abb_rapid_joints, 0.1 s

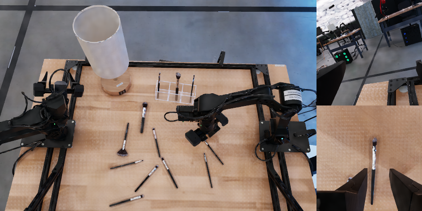R joints -5 108 70 -63 -12 48, -10 -173 42, -21 -17 -96, 58 -81 2, 23. L joints 19 1 4 -13 -84 13, 189 437 192, 97 22 -1, 20 -90 -39, 80. Camera -326 35 1025, 42 0 -91, 2 -100 1
T_ROB_R: MoveAbsJ [-5.1,107.9,69.6,-62.7,-11.5,48.3], vmax, fine, tool0;
T_ROB_R: g_MoveTo 22.9;
T_ROB_L: MoveAbsJ [19.4,1.2,4.0,-12.7,-84.3,12.7], vmax, fine, tool0;
T_ROB_L: g_MoveTo 79.8;

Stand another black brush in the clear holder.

T_ROB_R: MoveAbsJ [-4.9,108.9,70.3,-64.7,-15.3,47.2], vmax, fine, tool0;
T_ROB_R: g_MoveTo 23.4;
